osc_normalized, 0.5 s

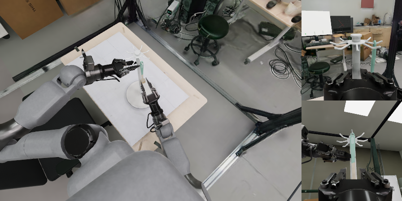R 339 339 288, 21 79 57, 97 -24 -2, 29. L 356 400 348, 92 -29 -25, -30 -95 0, 18. Camera 97 13 997, 26 29 -92, 75 -66 0

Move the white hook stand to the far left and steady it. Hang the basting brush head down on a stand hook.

[-0.078, -0.332, -0.077, -0.089, 0.017, 0.000, 0.30, 0.001, 0.006, 0.047, 0.002, 0.007, 0.007, 1.00]
